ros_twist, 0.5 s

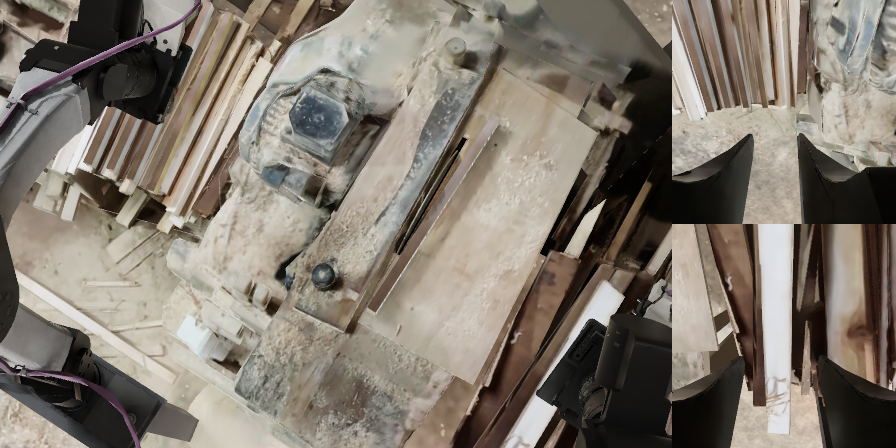R 294 -216 467, 51 3 -86, -4 -100 -6, 55. L 352 406 432, 50 6 -87, 7 -100 -3, 33. Camera 73 -29 1392, 25 15 -96, 52 -86 0

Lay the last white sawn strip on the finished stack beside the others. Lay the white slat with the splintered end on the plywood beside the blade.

right_twist: {linear: {x: 0.009, y: 0.009, z: -0.024}, angular: {x: -0.02, y: -0.01, z: 0.00}}
right_gripper: {position: 0.055}
left_twist: {linear: {x: -0.013, y: -0.126, z: 0.017}, angular: {x: -0.04, y: 0.03, z: -0.03}}
left_gripper: {position: 0.034}
